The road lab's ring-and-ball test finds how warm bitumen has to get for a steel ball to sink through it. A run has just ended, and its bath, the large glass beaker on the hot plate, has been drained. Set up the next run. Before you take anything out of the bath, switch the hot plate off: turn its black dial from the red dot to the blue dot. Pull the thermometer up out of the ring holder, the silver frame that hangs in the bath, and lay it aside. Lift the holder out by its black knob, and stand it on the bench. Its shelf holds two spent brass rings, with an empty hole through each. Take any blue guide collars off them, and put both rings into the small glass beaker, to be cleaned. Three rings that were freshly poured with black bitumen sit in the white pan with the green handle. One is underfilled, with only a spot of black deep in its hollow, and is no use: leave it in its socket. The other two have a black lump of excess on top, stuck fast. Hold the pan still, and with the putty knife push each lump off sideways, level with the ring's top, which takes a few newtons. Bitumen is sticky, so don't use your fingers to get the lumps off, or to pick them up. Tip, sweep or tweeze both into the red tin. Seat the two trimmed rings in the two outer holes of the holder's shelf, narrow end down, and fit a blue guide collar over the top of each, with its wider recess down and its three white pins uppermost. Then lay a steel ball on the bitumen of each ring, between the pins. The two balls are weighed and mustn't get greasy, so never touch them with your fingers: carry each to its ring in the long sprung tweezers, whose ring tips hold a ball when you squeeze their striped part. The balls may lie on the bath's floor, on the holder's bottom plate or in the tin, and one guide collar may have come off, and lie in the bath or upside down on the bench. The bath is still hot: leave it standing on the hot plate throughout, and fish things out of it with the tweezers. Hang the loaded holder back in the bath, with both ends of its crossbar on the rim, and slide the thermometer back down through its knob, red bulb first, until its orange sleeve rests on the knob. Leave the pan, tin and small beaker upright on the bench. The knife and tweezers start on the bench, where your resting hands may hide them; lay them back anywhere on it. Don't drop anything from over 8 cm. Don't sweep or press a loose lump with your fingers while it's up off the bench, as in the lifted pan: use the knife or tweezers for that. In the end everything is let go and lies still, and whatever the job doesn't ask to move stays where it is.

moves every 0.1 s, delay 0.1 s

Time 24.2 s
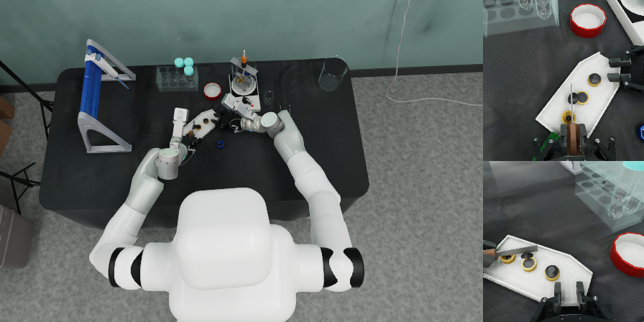C570 R474805402418546535538499592020e558749310 L453801381512572568599500483016e405762269

R507516495497501496500
R507515495498500497500
R507515495498500497500
R507516495498500497500
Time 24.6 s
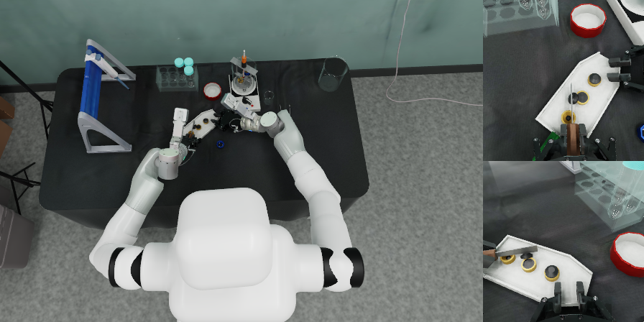C570 R474805402419547535539499592020e558749310 L453801381512572568599500483016e405762269

R507517495498501497500
R507517495498501497500
R507517495497500497500 L502497498
R507516494497500497500 L504494496
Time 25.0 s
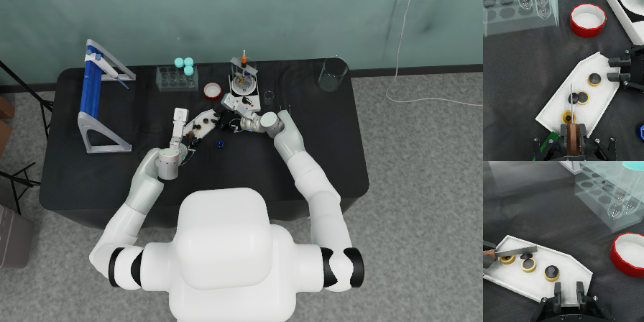C570 R474805402419547535539499592020e558749310 L453801381512572568599500483016e405762269

R507515494497501497500 L509496492
R507515494498501497500 L512499491
R507516494498500497500 L510503493e497498499
R507517495497500497500 L506505496e493496501
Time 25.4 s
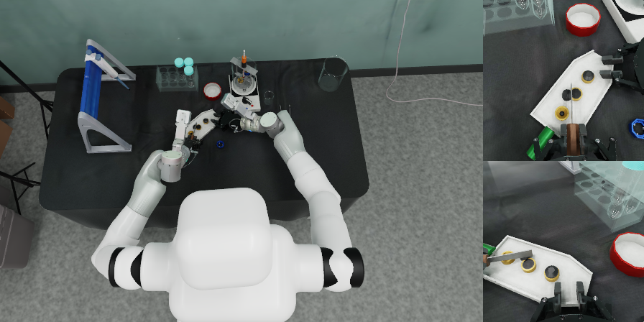C570 R474805402419547535539499592020e558749310 L457800378512572568599499483016e406763268

R507517495497500497500 L495503500
R507517495497500497500 L489502501
R507516494498501497500 L487500503
R507514494498501496500 L487499503
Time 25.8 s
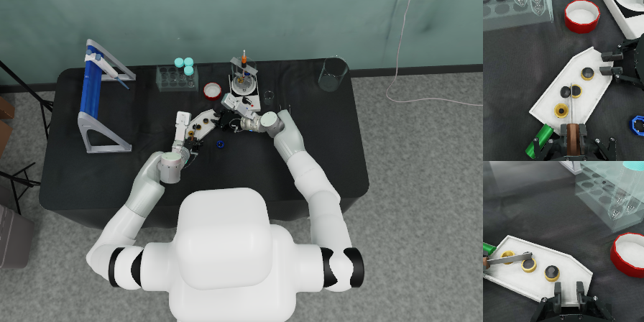C570 R474805402418547535538499592020e558749310 L455801378512572568598500482016e403762269

R507514494497500497500 L499495506
R507515495497500497500 L509490510
R507516495498500497500 L526492513e514504520
R507516495498500497500 L535496514e519505523
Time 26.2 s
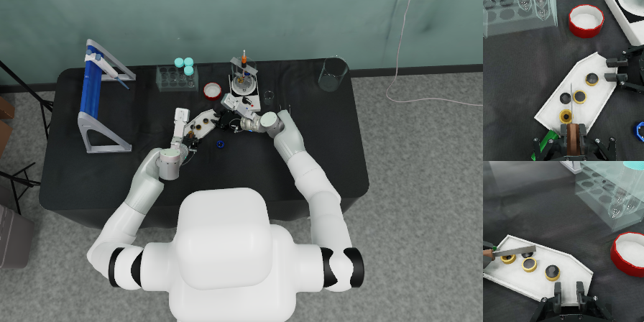C570 R474805401419547535539499592020e558749309 L455800381511572568599500483016e405762271

R507516495498500497500 L534499511
R507516495498501497500 L527500509
R507515495497501497500 L514504505
R507515495497501497500 L507507502
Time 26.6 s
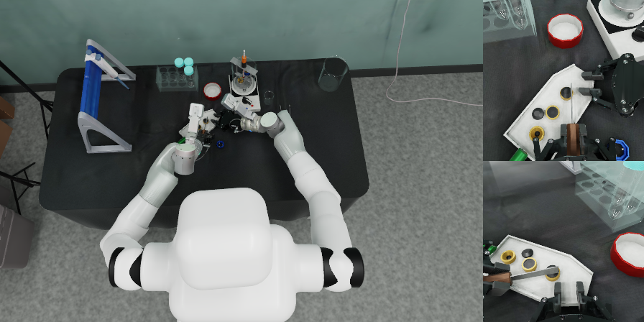C570 R474805402419547535539499592020e558749309 L467800385512572568598500483016e411763278

R507515495497500497500 L498505501
R507515495498500497500 L493502501e490494501
R507515495498500497500 L484500502e484492500
R507516495498500497500 L479500503
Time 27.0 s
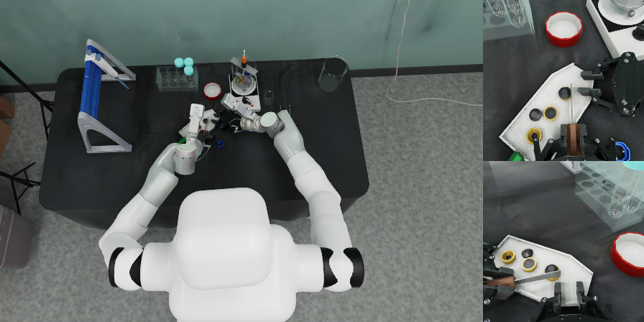C570 R474805402419547535539499592020e558749309 L466801385513572568598499482016e410763278

R507516495498500497500 L479501503
R507517495497501497500 L484501503
R507517495497501497500 L493501501
R507516495497501497500 L496500500
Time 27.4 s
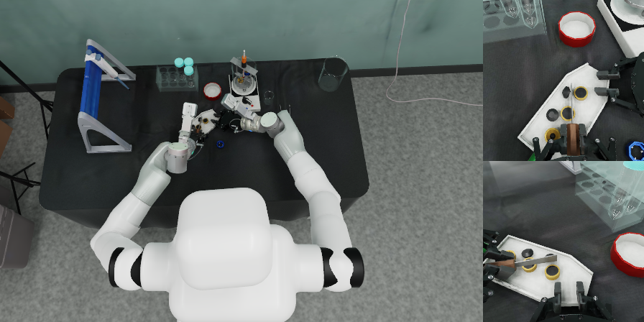C570 R474805402419547535538499592020e558749309 L460802386512572568598500482016e406760278

R507516495497501497500
R507516495498501497500
R507515495498500497500
R507515495497500497500
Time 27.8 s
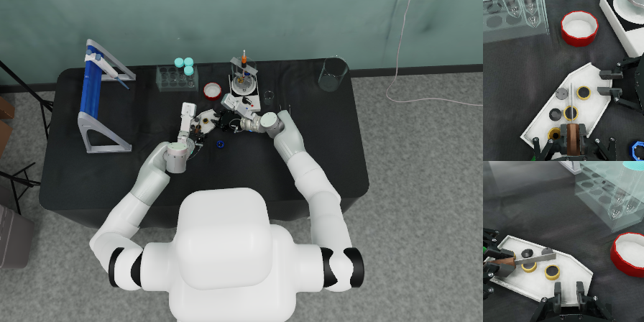C570 R474805402419547535539499592020e558749309 L459802386512572568598500483016e405760278

R507515495497500497500
R507516495498501497500
R507516495498501497500
R507516495497500497500
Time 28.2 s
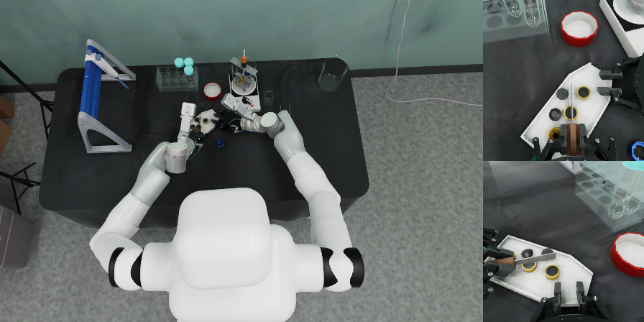C570 R474805402419546535539499592020e558749310 L459802386512572568599500483016e405760278

R507516495497500497500
R507516495497500497500
R507516495498501497500
R507515495498501496500
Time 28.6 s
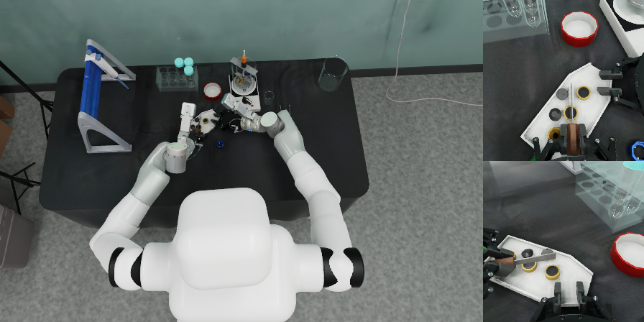C570 R474805402418547534538499592020e558749310 L459802386512572568599500483016e405760278

R507515495498501496500
R508515495498500497500
R508516495497500497500
R508517495497500497500
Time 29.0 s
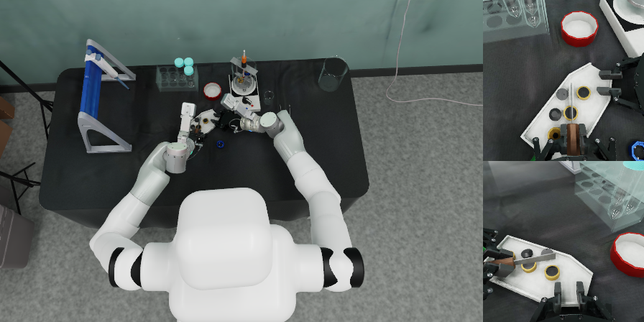C570 R474805402419547535539498592020e558749309 L459802386512572568599500483016e405760278

R507517495497500497500
R507517495498501497500
R507516495498501497500
R508516495498501497500
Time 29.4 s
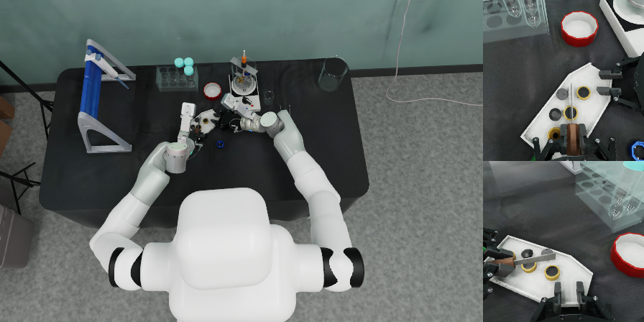C570 R474805402419547535539499592020e558749310 L459802386512572568599500483016e405760278

R508516494497500497500
R508516494497500497500
R508509494497500497500 L499495496
R509501494497500497500 L498489492
R514492498498502497500 L492486499501501500490
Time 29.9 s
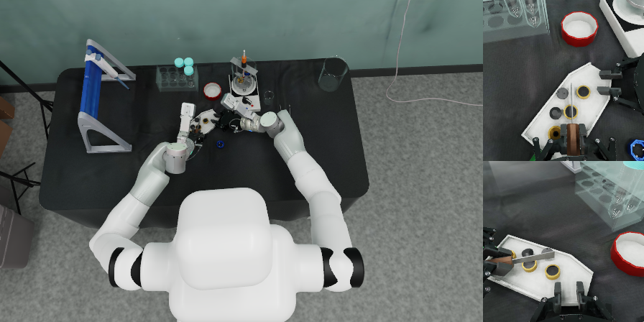C570 R474805401419548534539499592020e559749309 L459800385512572568599500483016e404760278

R517484503499503498500 L485486507502503500490
R529477514500506499500 L471486520502505500490
R539475521500509499500 L461486529503506500490
R549476526500511499506 L451500535504505501490
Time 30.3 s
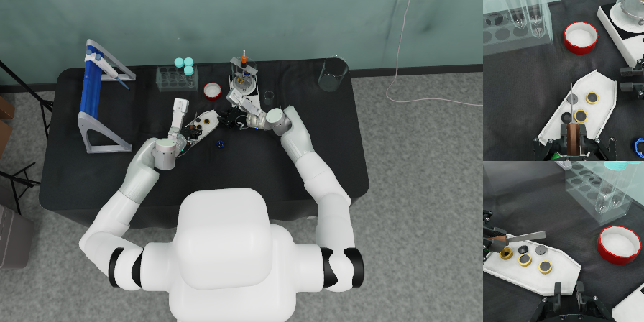C570 R485798404424552539546500589020e568749307 L451795391519570569597498475016e398754279

R551476527500512499506 L452514534503506501490
R548489526500511499506 L461526525501505502490
R543501523500510499500 L470526520501503502490
R531509516500508499500 L485524510
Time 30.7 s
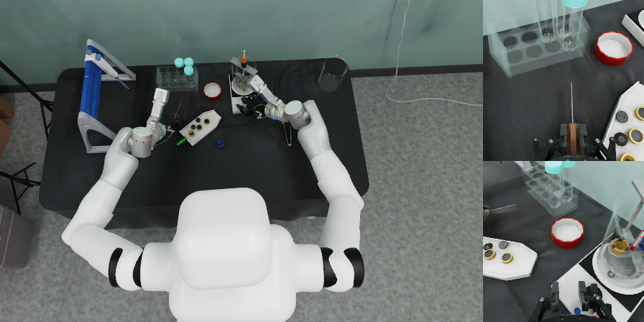C570 R502793412430553549557500582026e574748306 L437800401524567570595499468016e392747283

R521509511500505499500 L493520504
R509506504 L501511500
R503501502 L501505500
R499497501
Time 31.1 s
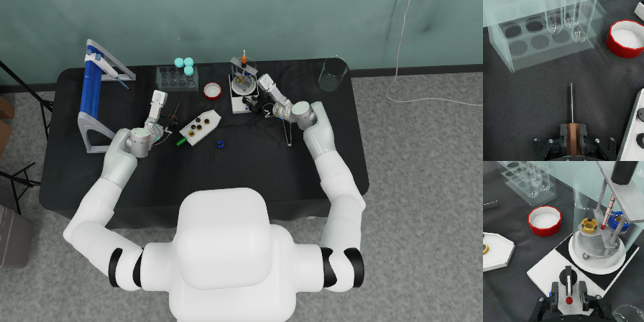C570 R509797416434554552562500578027e575747306 L434806403524568570595500468016e393747284

R499497501
R499497501
R499497501
R499498501
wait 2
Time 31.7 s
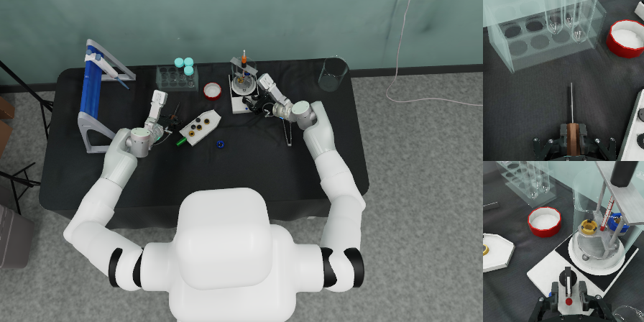C570 R509796416434554553562500578027e575747306 L435806403524568570595500468016e393747284

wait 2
R496500504 L500500499500500500521
R491501507501501501500 L500500499500500500521
R491505506 L500500499500500500518
R494511503 L500500500500500500505
R498508502499500500480 L500493499
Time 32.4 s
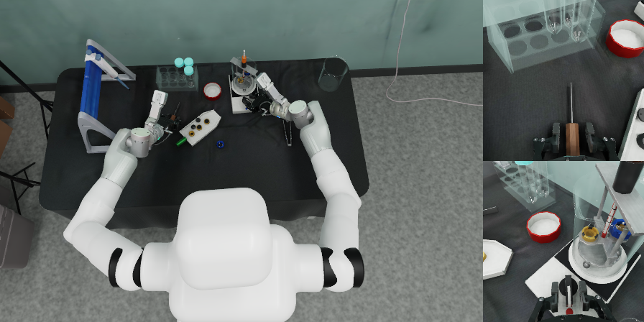C570 R506797418434553554563500578027e572747308 L435807403524568570595500468035e392747284

R499504500499500500480 L499487499
R499500500500500500487 L500480496502502499500
L501479491503504498500
R500501499500504500500 L506482479506510496500
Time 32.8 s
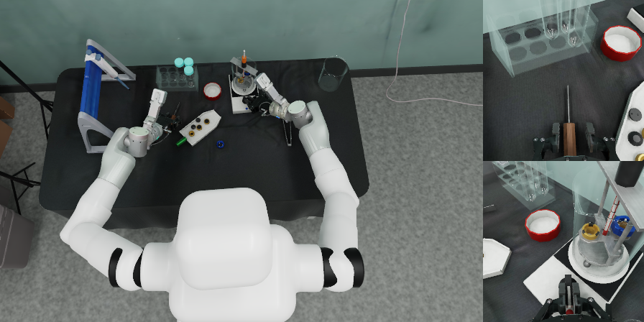C570 R506799418434553553563500578009e571747308 L435802402526567570594500466035e390745282

R500501499500507500500 L510486469508516495500
R499501498500514500500 L509492459509520495500
R499501498500520500500 L511493455511521494500
R497501496500522501500 L509505459510519495500
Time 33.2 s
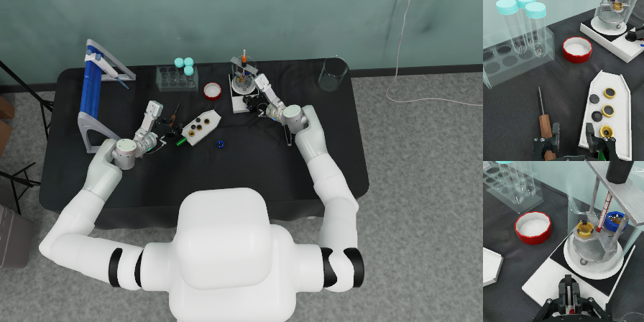C570 R507799419447553566577499564009e570752303 L441794387552551568580498440035e382739272

R496501495500522501500 L508515465508517496500
R495501495500522501500 L503517477505512497500
R495501495500523502500 L500514487502507498500
R494501495500522502500 L499507496
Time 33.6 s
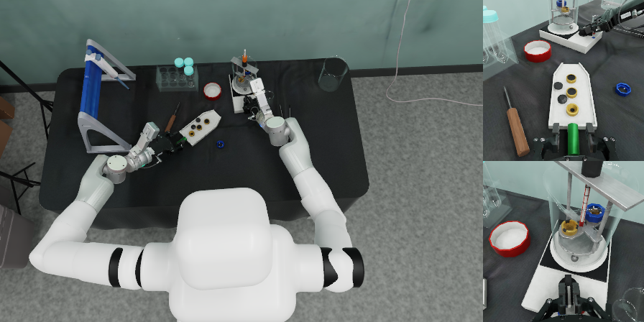C570 R507799419468553579592498539009e563759296 L444798377566543561568500427035e379737268

R494501496499522502500 L500503499
R493501496499516501500
R493501497499510501500e486499501
R496501498500504501514e501498504
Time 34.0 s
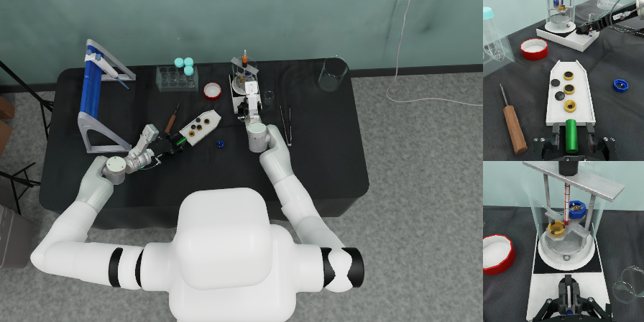C570 R506799418490553584599500512009e550763292 L444799377567542560567499426035e380737268

R498501499500500500514
R500501500500500499510
hold
R500494497e509499503
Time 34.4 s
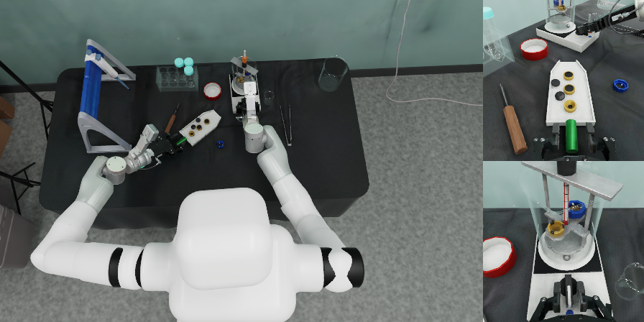C570 R505799418491553585599500510021e551762293 L444799377567542561567499426035e380738268

R500488494e513499502
R502476495503498500500
R502470495505498501500
R502462500510495502507
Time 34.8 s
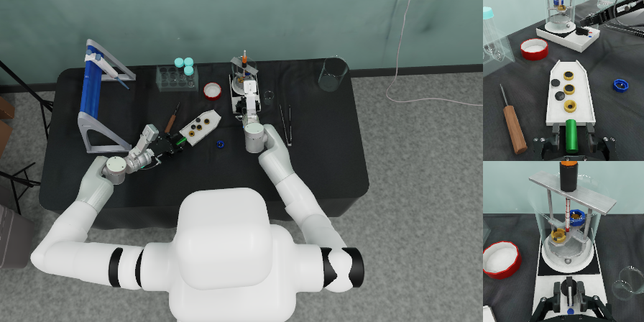C570 R505790416489550586599501512021e556762293 L444799377567542561567499426035e380738268

R502456506515493503506
R503449510518492504510
R501447509519492504506
R502456510516493503507
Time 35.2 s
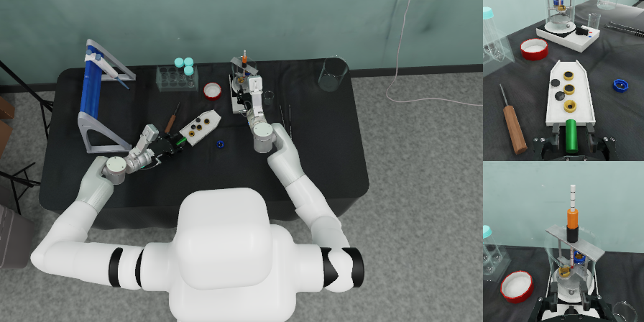C570 R505773419479530593598503521030e562762292 L444799377567542561567499426035e380738268

R502467510513494502500e517492507
R502481518512495502506
R502492526511495502500
R503501523508496501500
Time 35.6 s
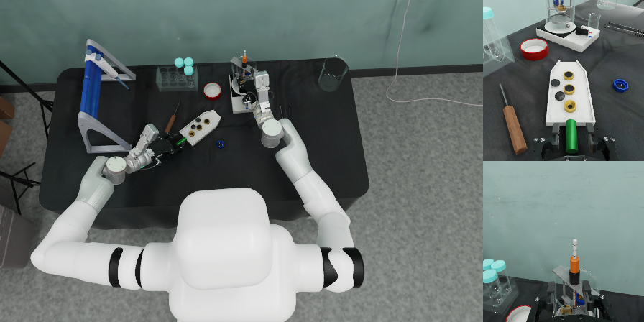C570 R505760425469510595595502531037e567759295 L444799377567542561567499426035e380738268

R501501517505498500500
R499502508
R498501503
hold
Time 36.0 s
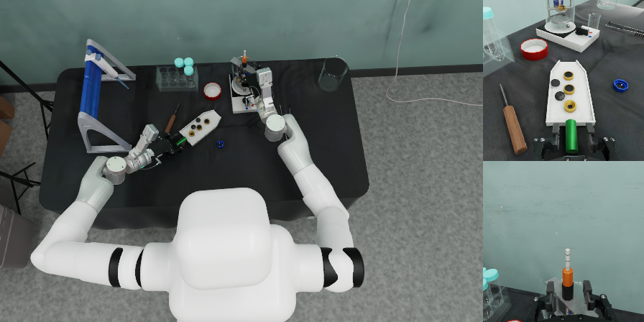C570 R506760431467504594594500533038e566757299 L444799377567542561567499426035e380738268

hold
hold
hold
hold
hold
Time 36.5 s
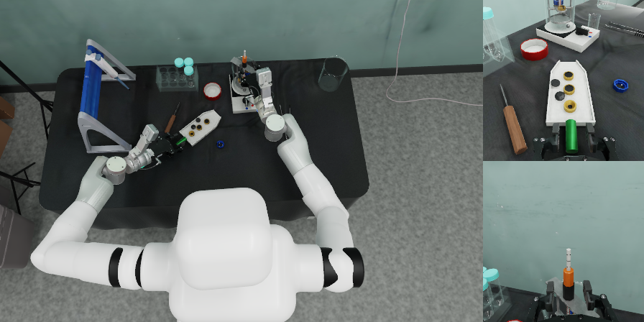C570 R505760431467504594594500533038e565756300 L444799377567542561567499426035e380738268

hold
R497501508 L503506503
R494503517 L507513507
R493502521 L506516506
R493500520 L504516504
R496499511500499500471 L501510502500500500465
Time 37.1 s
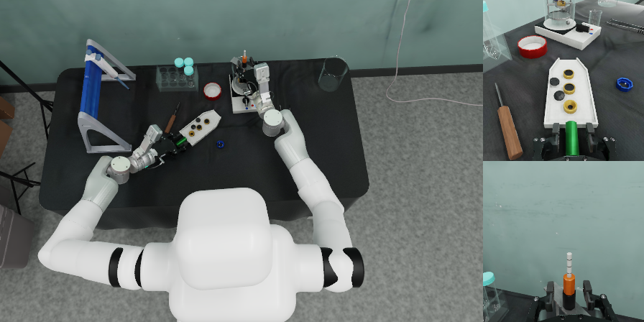C570 R503761437467504594594500533038e562754303 L446804378567542561567500426035e382741270

R498499504500499501471 L500504500500500500465
R501500501500500501480 L499501500500500500476
R501501500500501500495 L499501500500500500485
R501493500500501500495 L499501500500500500485
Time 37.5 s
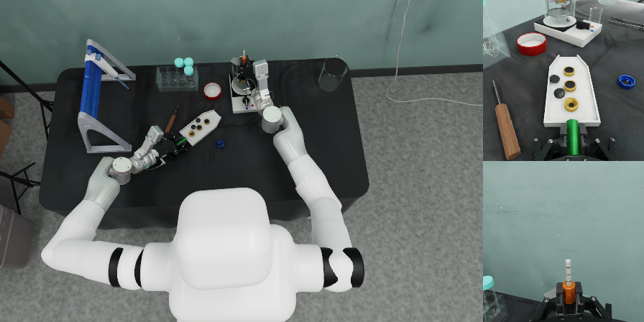C570 R502761439466503594594500534015e560753305 L446806379568542561567500426016e383742270

R501485500500500500495 L499501500500500500485
R502470500500500500504e511494505 L499493500
R504460501e513492507 L499486500
R502453501 L500474502500499500490
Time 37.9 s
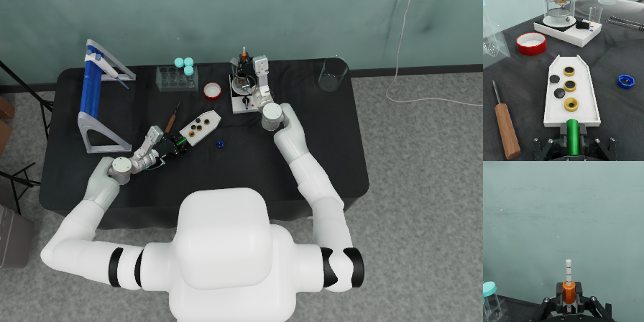C570 R502752438466504594594500534015e562751306 L446804378568543560567499426016e382741270

R501454501 L501467504499497500490
R503454501 L505469511496491498490
R503454501 L509475517493485497490
R505467498499500500500 L513479520491483496490
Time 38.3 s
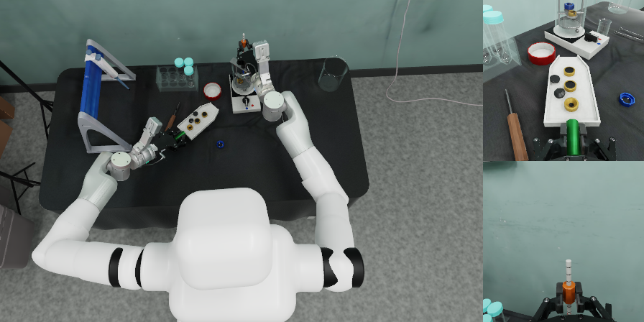C570 R502735438466504594594500534015e565748309 L447795382559547566577493436016e381739270

R506478495497500499500 L516479522491482495490
R510502488491501496500 L515478521491485497490
R512517482487500494500 L514478517491489499490
R516534473481499492500 L509477514491495503490
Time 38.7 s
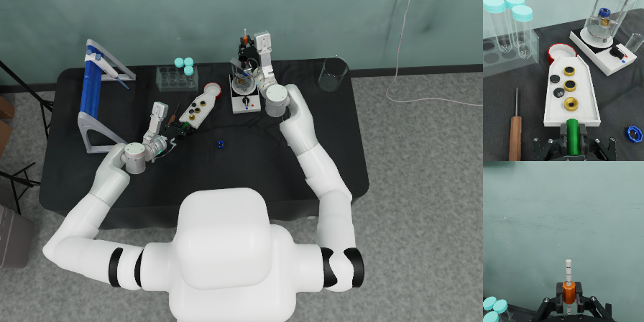C570 R503733435466515593594500535015e567747309 L450791388546556570588484455016e384742273

R521544468477500490500 L507477511490499505490
R522548464475500489500 L505477511492501506490
R522549462474499489500 L505478511494501507490
R522549462474499489500 L504481509494501507490
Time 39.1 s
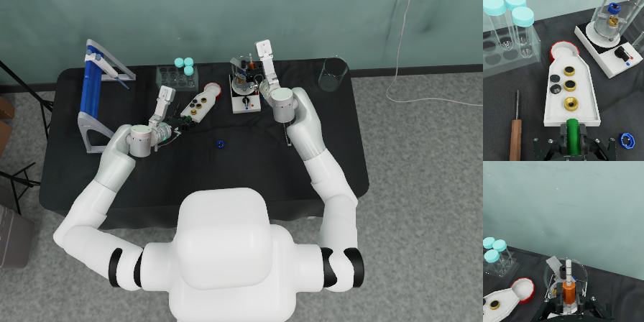C570 R511755419470555578593499537015e572748307 L452784391537571560591487460016e389743284

R522549463474500489500 L506482509494502507490
R519550463474500489500 L504484509495502506490e504485526
R526552464473499486500e536457520 L504485508496501505490e500481523
R531553463472499484500e529453522 L499491505499501504490
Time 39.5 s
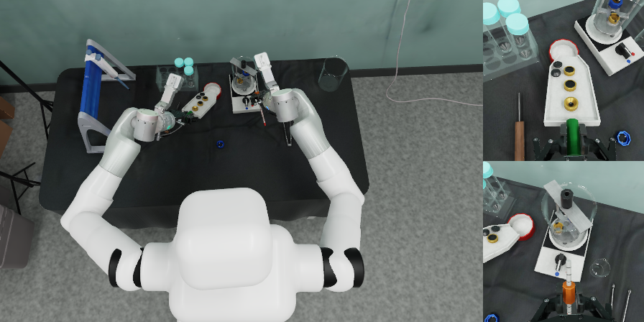C570 R515775403476582551592502539015e577741310 L454779393532579553591491459016e392740292

R534553463472500483500e518452522 L499494504
R533550466474500484500 L499498501
R530544470476500486500 L499498501e492485503
R521538477481500490500e489464520 L499498501e490481503
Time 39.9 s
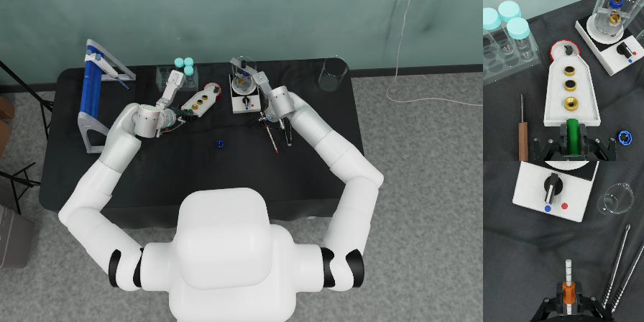C570 R524795387490598518592502539015e582728317 L455778394532579553590492458016e391738294

R517531485487499491500 L496497502
R510522494494499494500 L498497502
R504517499498500497500 L500498502
R500510499e497496503 L500498502e496490502
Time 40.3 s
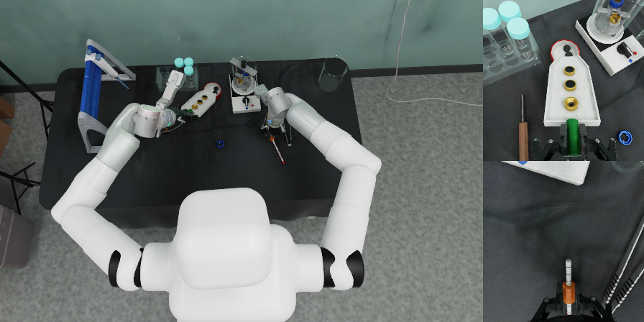C570 R529806382499600502592500540015e577719322 L454778394531579553591493458016e389733295

R500505497e500493502 L500497502e496490502
L497497502
L498497501
L499498501
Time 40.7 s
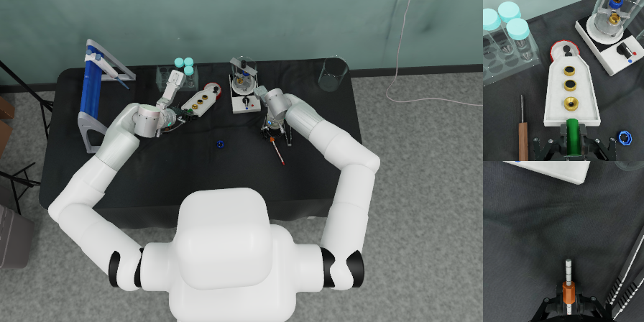C570 R529808382500600501592500539015e576718323 L454778394531579553591493458016e388731296

L499498501
L500498501
L500498501
L499498501
L500498501
L500498501
L500498501
L500498501
L500498501
L500498501
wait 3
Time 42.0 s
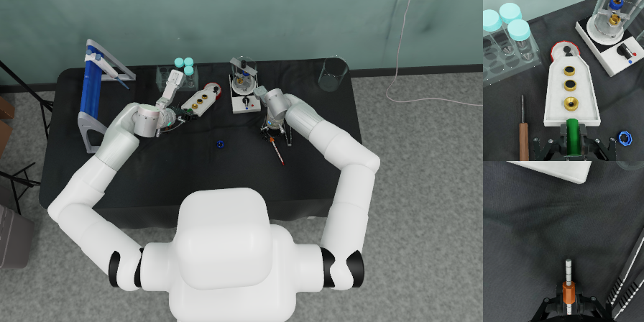C570 R529808381500600501592500540015e576718323 L454778394531579553591493458016e388731295

hold
R500500500500500500519 L499504498503500498490
R500500500500500500519 L498508496507500497490
R500493500500500500514 L494522490514500495490
R501486500e504480504 L494531486520501493490
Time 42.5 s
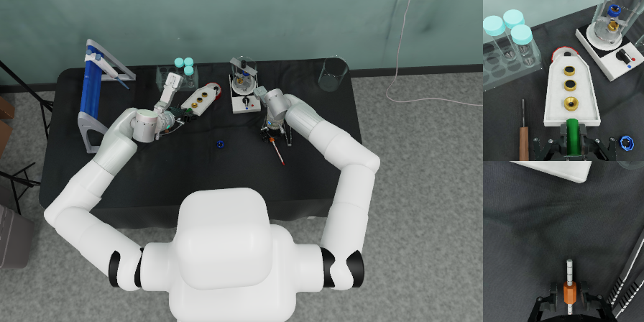C570 R529808381500600501592500540031e577717323 L454778395534571561590493458016e385732291

R500481498503497503500e513475501 L493537480518503494490
R502478498505494504500 L494535479515505496490
R500482488508489509500 L490528477510513497490
R496486481510484514500 L485525472506520498490
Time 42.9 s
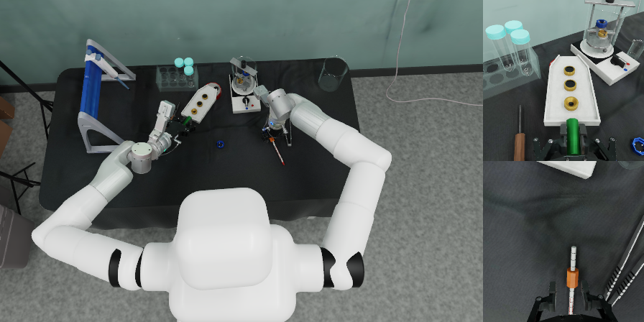C570 R528801379493599507588503548032e586711320 L453789387549547573584496446016e379732277

R495489473511482517500e550492470 L479522475506520499490
R496490472511481517500e547488468 L480523477505519499490
R499490471512480516500 L486529486502511500490
R498490472512481517500 L491533495500503501490
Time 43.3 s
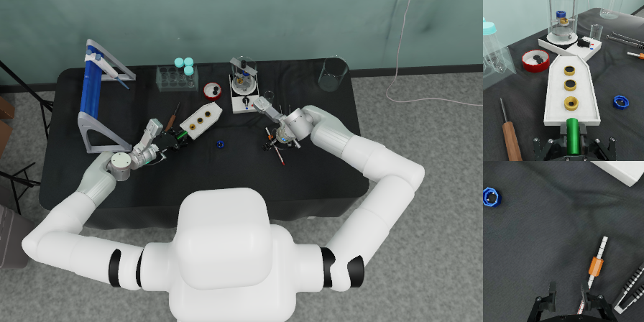C570 R525797370469594517571511569032e601709309 L447796380567541562568499427016e378731274

R498494469512481517505 L500528497
R499496469512481516505 L501522498
R499499468511481516505 L501511499500500500521
R498500470511481516500 L501505499500500500521
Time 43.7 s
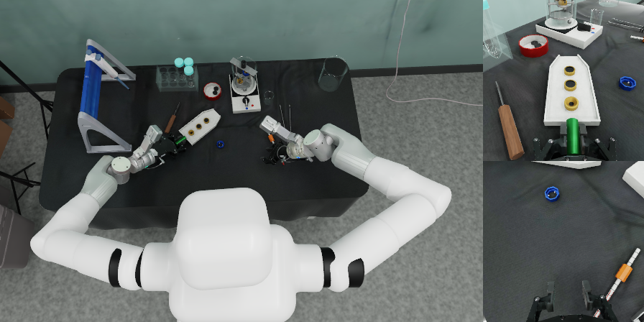C570 R522794359442579521545509589036e613708296 L446805379568541561567500426017e380735275

R499502472510482515500 L501502499500500500518
R499503474509484513500 L500503498499500500505
R501504482506489509500 L499495498
R501503488504493506500 L498487497
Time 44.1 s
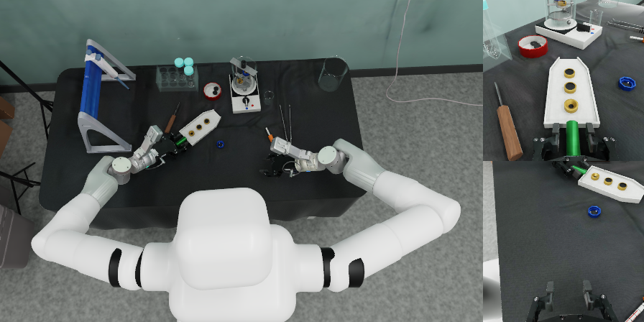C570 R520794348423562515520502598038e616710289 L446805379568541561567500426035e380735275

R501501496502497502500 L502478502501499500500
R502502499 L506474506
R501500500 L519467517502498499500
L527463528503496498500
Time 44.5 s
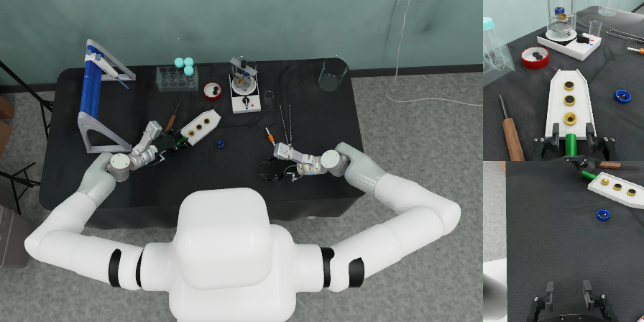C570 R520794346420559513516500599038e617711288 L448796381567540563568500427035e379732275

L537458534503496496500
L539457536503496496500
L541457539504496496500
L542460540505495497500
